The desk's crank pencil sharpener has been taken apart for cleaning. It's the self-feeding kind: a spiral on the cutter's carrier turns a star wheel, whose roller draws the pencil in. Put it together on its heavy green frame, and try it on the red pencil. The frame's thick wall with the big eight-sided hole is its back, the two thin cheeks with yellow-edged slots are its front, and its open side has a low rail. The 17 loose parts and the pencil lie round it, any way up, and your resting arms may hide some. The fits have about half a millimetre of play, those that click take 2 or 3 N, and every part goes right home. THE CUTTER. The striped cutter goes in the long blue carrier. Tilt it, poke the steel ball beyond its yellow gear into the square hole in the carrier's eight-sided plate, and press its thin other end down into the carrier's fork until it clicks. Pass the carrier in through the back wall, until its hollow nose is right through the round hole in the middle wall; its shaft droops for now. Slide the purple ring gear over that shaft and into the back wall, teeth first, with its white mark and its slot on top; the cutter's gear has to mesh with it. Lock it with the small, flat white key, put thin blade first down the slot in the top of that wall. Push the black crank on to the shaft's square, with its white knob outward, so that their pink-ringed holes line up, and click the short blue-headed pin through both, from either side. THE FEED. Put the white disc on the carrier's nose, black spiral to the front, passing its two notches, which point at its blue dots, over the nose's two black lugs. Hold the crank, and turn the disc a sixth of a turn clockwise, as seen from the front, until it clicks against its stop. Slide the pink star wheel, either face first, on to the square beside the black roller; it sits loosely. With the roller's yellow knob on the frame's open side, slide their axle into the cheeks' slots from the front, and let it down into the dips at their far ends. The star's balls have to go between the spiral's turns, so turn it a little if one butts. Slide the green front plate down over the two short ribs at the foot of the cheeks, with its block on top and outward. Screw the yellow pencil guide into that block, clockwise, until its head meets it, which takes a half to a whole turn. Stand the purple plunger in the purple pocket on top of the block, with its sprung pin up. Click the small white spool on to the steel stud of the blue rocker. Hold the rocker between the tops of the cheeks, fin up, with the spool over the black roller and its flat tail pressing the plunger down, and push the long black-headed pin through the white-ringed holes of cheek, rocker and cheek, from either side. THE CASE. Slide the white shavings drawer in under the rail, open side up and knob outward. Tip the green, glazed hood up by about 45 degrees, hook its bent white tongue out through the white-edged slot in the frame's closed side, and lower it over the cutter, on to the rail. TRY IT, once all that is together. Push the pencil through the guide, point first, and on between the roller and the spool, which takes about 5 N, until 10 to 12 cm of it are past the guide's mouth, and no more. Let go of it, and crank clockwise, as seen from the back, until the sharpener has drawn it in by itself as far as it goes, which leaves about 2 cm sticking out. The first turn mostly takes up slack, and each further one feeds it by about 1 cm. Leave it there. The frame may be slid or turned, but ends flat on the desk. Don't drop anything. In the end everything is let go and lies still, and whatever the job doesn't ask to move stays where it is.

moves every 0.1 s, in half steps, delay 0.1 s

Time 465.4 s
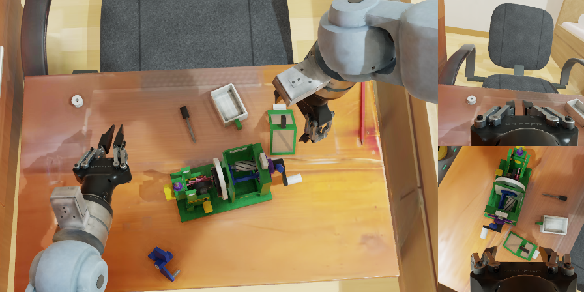C572 R530738338483599501450491586072e609615297 L457749344508546588598482500014e427691194

L436540577479454487500e502526604
L442542565475458489500e504520608
L455538556473460488500e504514610
L462536542470462490500e502506610
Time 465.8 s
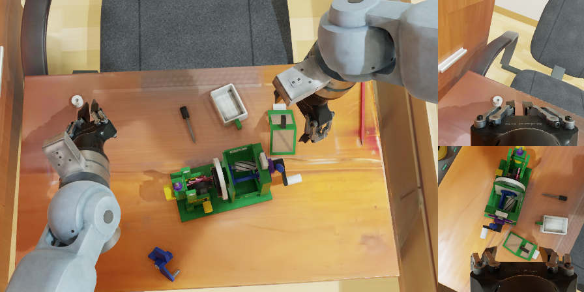C572 R530738338483599501450491586072e609615297 L444758358485561578590475536014e428696214

L474530533468468492500e502500608
L481524521466472492500e502494602
L489512513466476494500e503488598
L494502508468480496500e503484590
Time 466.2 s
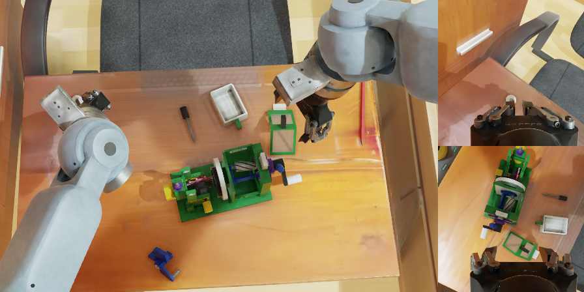C572 R530738338483599501450491586072e609615297 L438765362474579556576481562014e428696235

L498496502470484498500e502482580
L498492498474486499500e502480570
L500486496478490499500e501480560
L502486496480494499500e501482548
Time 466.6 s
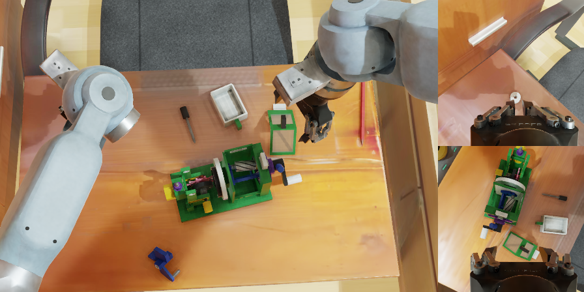C572 R530738338483599501450491586072e609615297 L438765361471588537568492573014e429693249

L500488498486496501500e502486538
L500490500492498502500e501492522
Le501496510
hold
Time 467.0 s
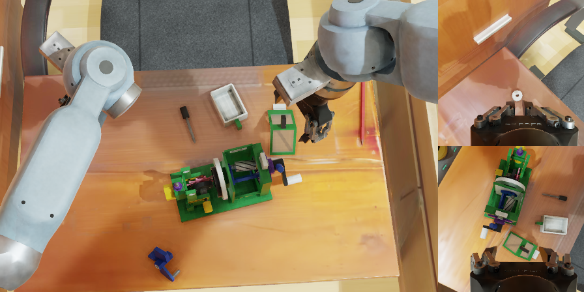C572 R530738338483599501450491586072e609615297 L438762360470592527565499576014e429690256

hold
hold
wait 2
L500500500500500500522
L500500500500500500522
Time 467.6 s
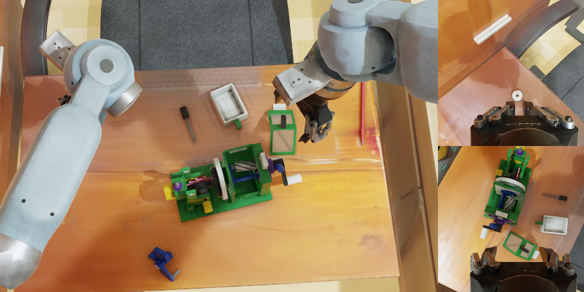C572 R530738338483599501450491586072e609615297 L438762360470592526566500576017e429690256

L500500500500500500516
hold
hold
hold
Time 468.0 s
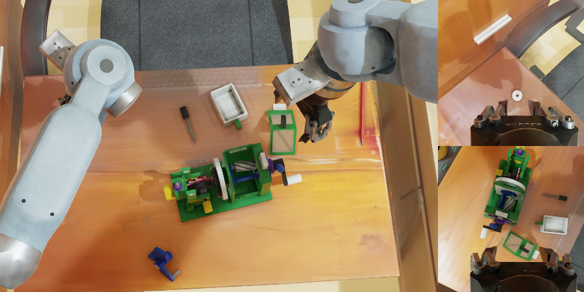C572 R530738338483599501450491586072e609615297 L438762360470592526566500576035e429690256

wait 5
L494522506
L487544511
L481550511
L483542509
L490526507e487490515
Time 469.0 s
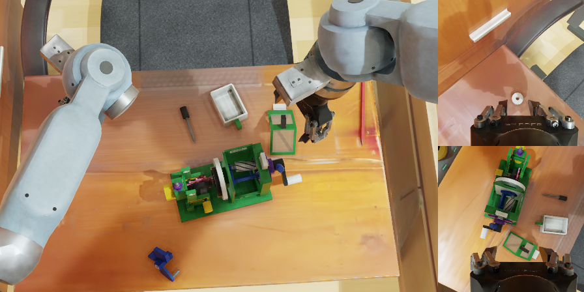C572 R530738338483599501450491586072e609615297 L436770362470592526566500575035e429689258

L494518504e483490513
L490506505500500502474
L492502502500500502474
L494500500500500500481
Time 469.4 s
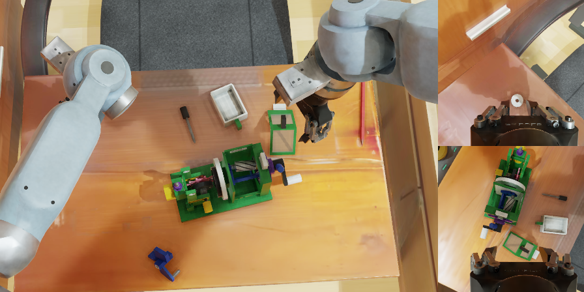C572 R530738338483599501450491586072e609615297 L436773363470592526566500575024e428688260

L496500500500500500490
L496500500502500500490
L496500500502500500490
L496486500
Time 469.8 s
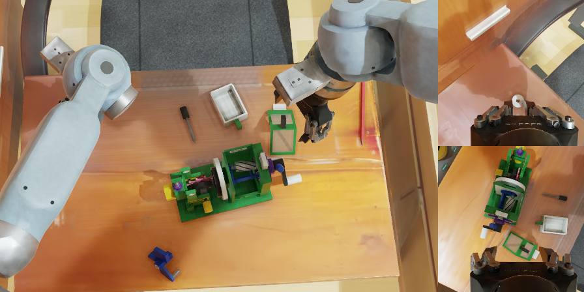C572 R530738338483599501450491586072e609615297 L436773363470592526566500575020e428688260

L498470500
L500460502
L500460502
L500462502
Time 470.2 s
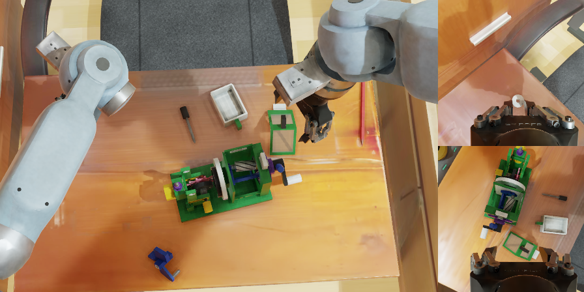C572 R530738338483599501450491586072e609615297 L435767363470592526566500575020e426688260

L500462502e480490507
L500476502e482490507
L496486506
L502498500
